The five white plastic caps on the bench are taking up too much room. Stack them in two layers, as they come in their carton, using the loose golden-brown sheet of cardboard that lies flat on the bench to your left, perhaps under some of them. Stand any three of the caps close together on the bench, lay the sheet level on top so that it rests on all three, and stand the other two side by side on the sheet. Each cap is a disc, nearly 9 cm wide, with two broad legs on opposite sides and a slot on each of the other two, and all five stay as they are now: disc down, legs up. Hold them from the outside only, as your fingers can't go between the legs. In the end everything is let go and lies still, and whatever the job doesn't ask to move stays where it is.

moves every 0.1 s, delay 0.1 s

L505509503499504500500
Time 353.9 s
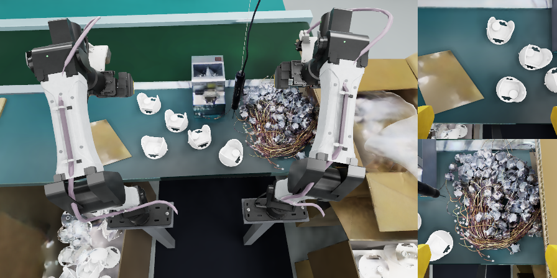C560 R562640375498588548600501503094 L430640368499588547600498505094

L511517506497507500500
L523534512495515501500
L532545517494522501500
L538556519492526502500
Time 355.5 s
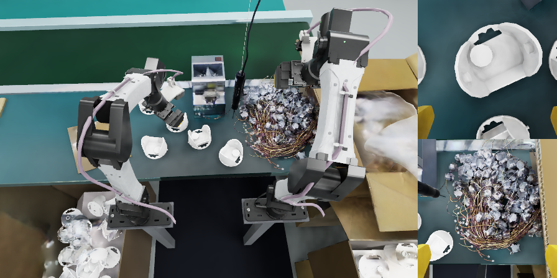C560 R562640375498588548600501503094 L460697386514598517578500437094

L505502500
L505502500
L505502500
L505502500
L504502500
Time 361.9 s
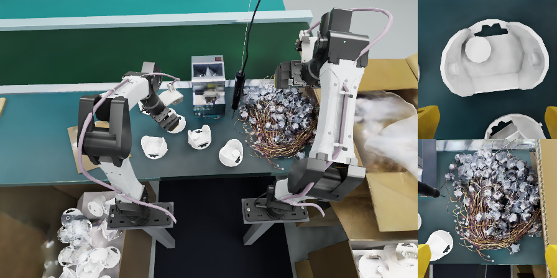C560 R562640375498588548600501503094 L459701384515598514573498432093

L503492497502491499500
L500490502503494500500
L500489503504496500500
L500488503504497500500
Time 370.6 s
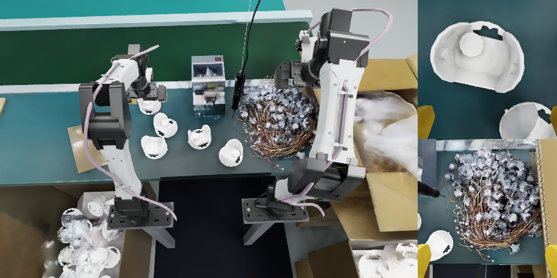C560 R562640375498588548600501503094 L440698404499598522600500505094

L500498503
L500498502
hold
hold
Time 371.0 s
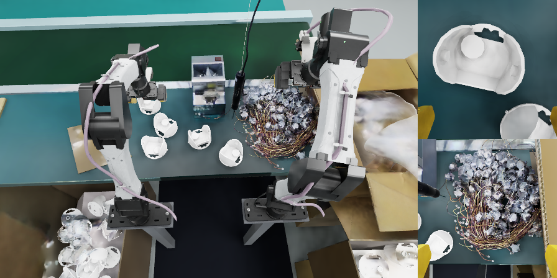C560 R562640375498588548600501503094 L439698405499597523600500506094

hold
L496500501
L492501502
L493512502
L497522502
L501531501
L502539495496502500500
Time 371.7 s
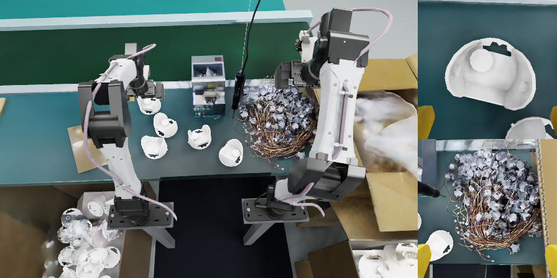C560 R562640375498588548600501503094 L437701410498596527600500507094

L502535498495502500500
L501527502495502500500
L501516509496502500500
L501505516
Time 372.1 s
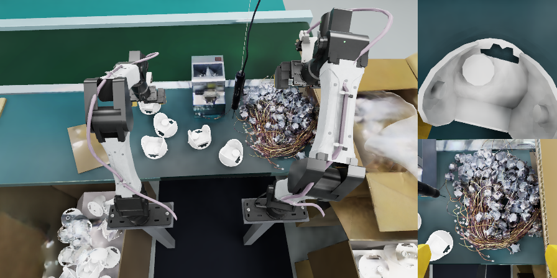C560 R562640375498588548600501503094 L437710412498597523600500507094

L501499514
L501499506
L501502500
L501503497
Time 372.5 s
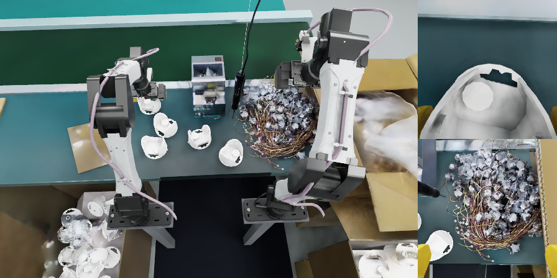C560 R562640375498588548600501503094 L437710416498597525600500507094

L502503496
L502502496
L502502496
L501502496498502500494
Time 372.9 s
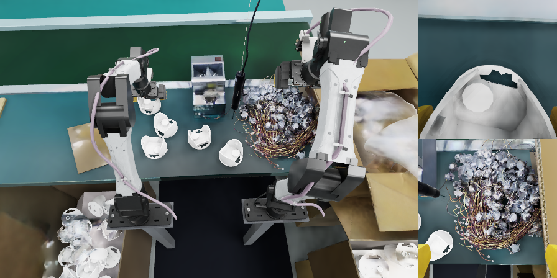C560 R562640375498588548600501503094 L437710416498597524600500507094

L501502497499502500494
L501502498499501500488
L501502498499501499488
L501501498499500499490
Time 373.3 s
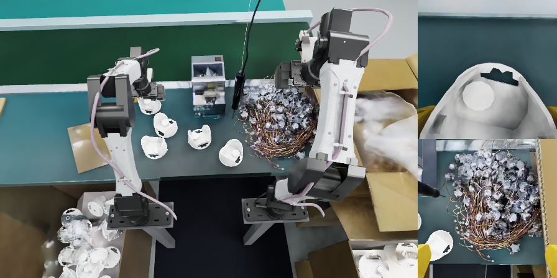C560 R562640375498588548600501503094 L437710415498597524600500506083

L501501498499500499492
L501501499500500500494
L500501499500500500494
L500480502503500500504
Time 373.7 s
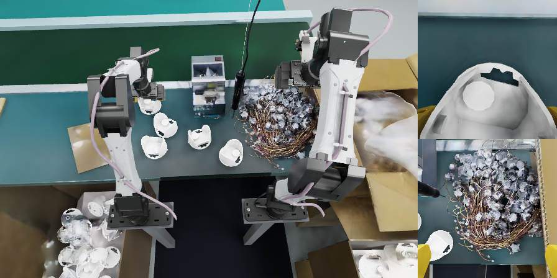C560 R562640375498588548600501503094 L437710415498597524600500506083

L500459506506500500500
L498438501507493500500
L497420498509485500500
L494431483509471500500
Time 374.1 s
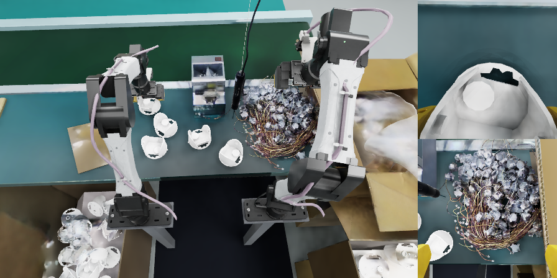C560 R562640375498588548600501503094 L437699411498598519599500512083

L491451471509458501500
L489474460506450501500
L487490453502445500500
L488494454503444500500
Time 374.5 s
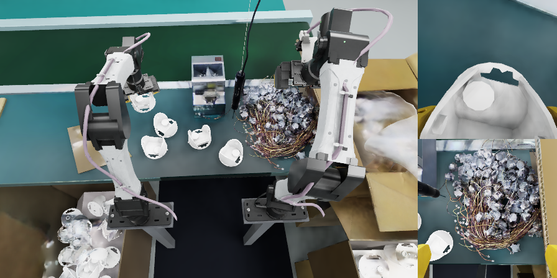C560 R562640375498588548600501503094 L433693399488598517584501555083

L490491455504443501500
L492497459506445502500
L493506462506448502500
L496526470504461503500
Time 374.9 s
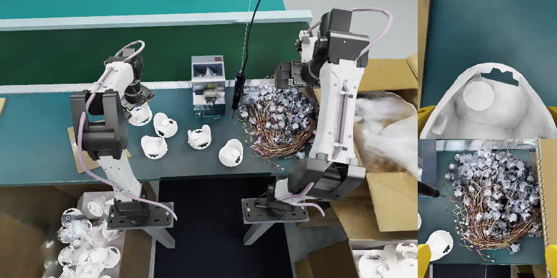C560 R562640375498588548600501503094 L431695387481598508551502586083

L499540481502473503500
L503535489503484503500
L505529492501491503500
L504517493500495502500
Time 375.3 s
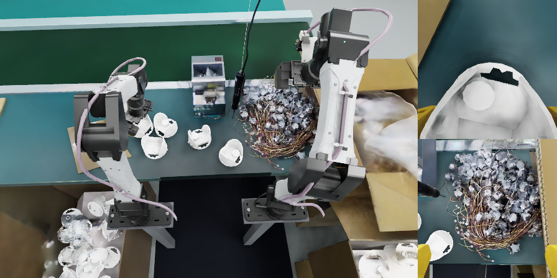C560 R562640375498588548600501503094 L431707382479598505531502595083

L502507496501497502500
L500502497501498502500
L500501498501499503500
L501501498501499503500
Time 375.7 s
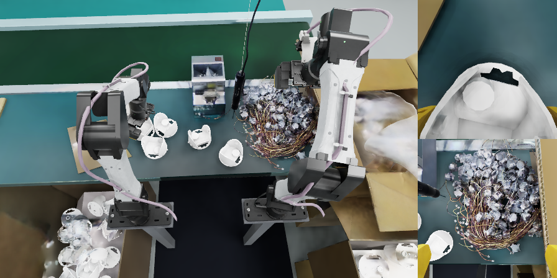C560 R562640375498588548600501503094 L432708382479598505530502596083

L500501498501499503500
L500501498
hold
hold
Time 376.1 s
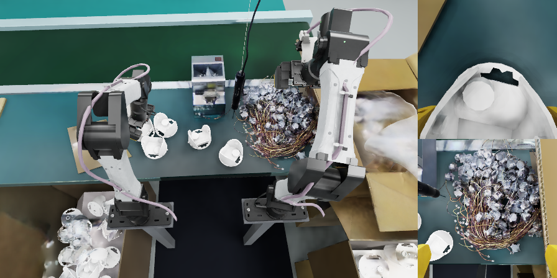C560 R562640375498588548600501503094 L432709381476597504529503596083

L500498501
L501498501
L501498501
L501498501
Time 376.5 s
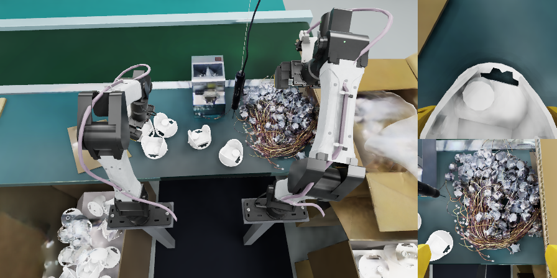C560 R562640375498588548600501503094 L432709381476597505529502596083

L500498501
L500498500
L500498500
L500498500
L500498501
L500498501
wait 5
L498503500
L495506500
L495506499500500499514
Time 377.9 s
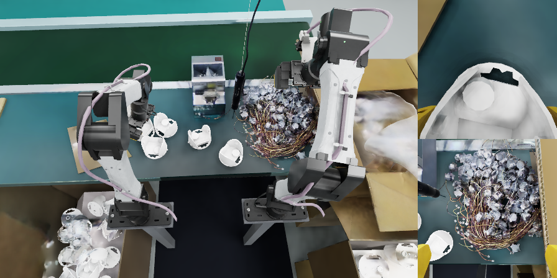C560 R562640375498588548600501503094 L432709382476597507529500596084

L496505497499500499512
L498504497498500499508
L498503497
L498502498
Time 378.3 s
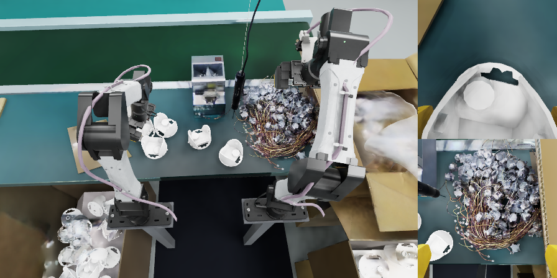C560 R562640375498588548600501503094 L431709382476597507529501596094

L498503498
L493488505501500499500
L488472513504500500500
L482450516505499500500
L478432518506499500500
L459454516502491498500
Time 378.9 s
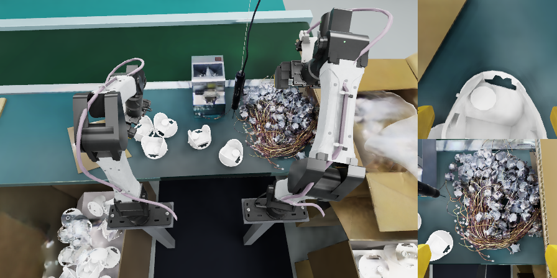C560 R562640375498588548600501503094 L425696384476597506526500597094

L442484515497483496500
L431510510491477494500
L431525507488475492500
L435525507491475491500
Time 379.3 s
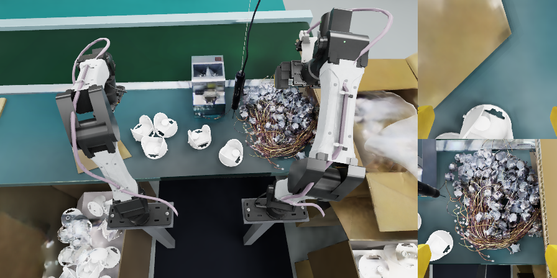C560 R562640375498588548600501503094 L401696386482598492501508600094

L436521509494474491500
L452527505495479492500
L468536502496484493500
L488537498496491494500
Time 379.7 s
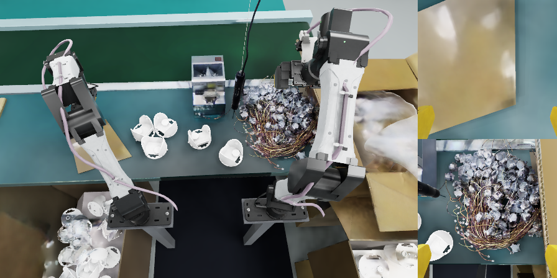C560 R562640375498588548600501503094 L384703385491598484480514597094

L499532500497495496500
L502521502499497498500
L504516500498498498500
L505515498497498498500
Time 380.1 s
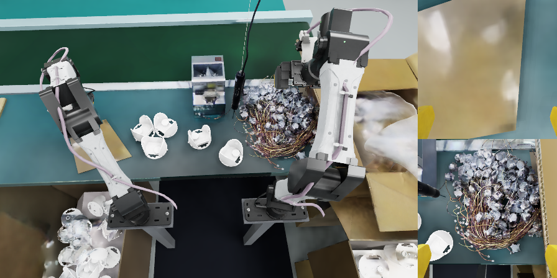C560 R562640375498588548600501503094 L383706385493598484478514597094

L504514499498498498500
L504514499497498498500
L504513499497498498500
L503511499498499498500
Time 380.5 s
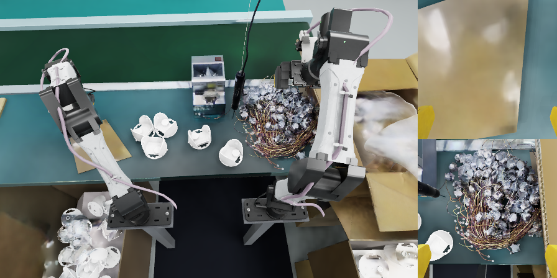C560 R562640375498588548600501503094 L384709385494598482477516596094

L502507500
L502502500
L501502500
hold
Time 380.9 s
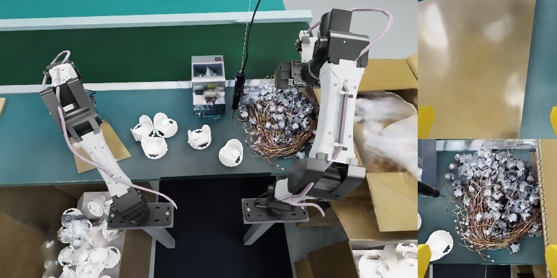C560 R562640375498588548600501503094 L384710385495598482477516596094

L498505498
L495511494
L496515491
L499516489
L499511486
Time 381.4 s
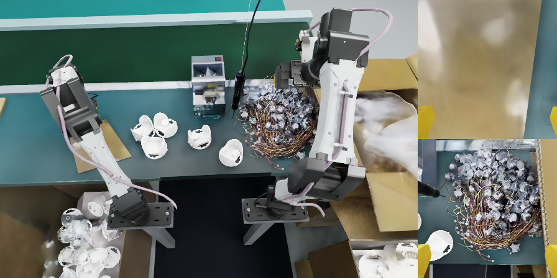C560 R562640375498588548600501503094 L385715384495598482477516596094

L499504484
L501501478
L503500471
L504498465496501499500
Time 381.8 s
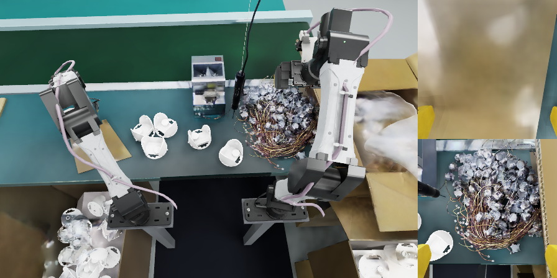C560 R562640375498588548600501503094 L386716380494599485476513596094

L505498463496501499500
L505497463497501500500
L505495464497501500500
L503494472497502500500
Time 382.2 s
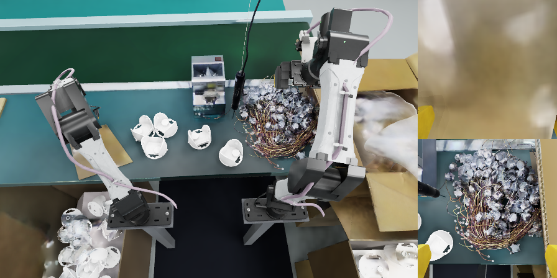C560 R562640375498588548600501503094 L388716372495599484476514596094

L501496476498502501500
L500496478
L500496477
L499497478
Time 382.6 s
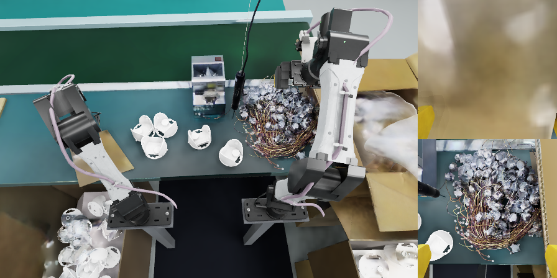C560 R562640375498588548600501503094 L390716366496599484476515596094

L498499482
L498499482
L499500482497501501500
L500499480497501500500
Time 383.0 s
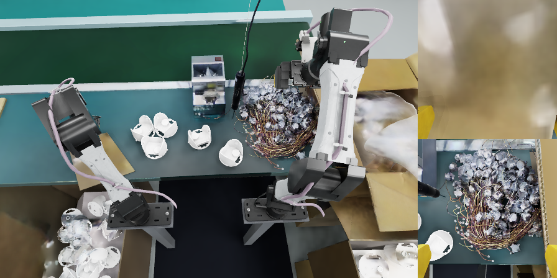C560 R562640375498588548600501503094 L390716364495599485476513596094

L500498480497501500500
L499498483497502500500
L498497487497502501500
L498496489497502501500
